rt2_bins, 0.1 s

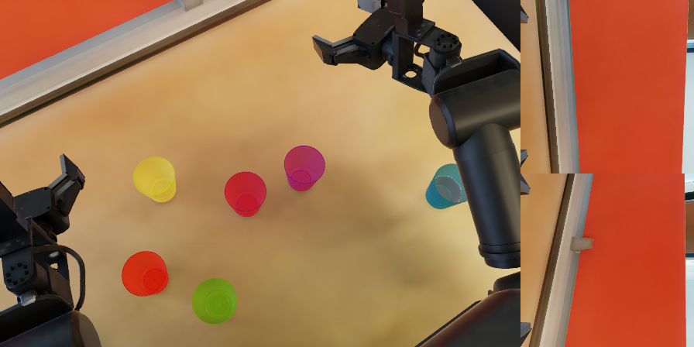R 550 -306 228, 91 27 -31, 29 -96 1, 107. L 558 228 218, 94 -14 -30, -14 -99 2, 107. Camera 167 53 868, 30 -17 -94, -50 -86 0

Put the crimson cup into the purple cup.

0 121 136 124 124 134 129 0 128 128 128 128 128 128 0
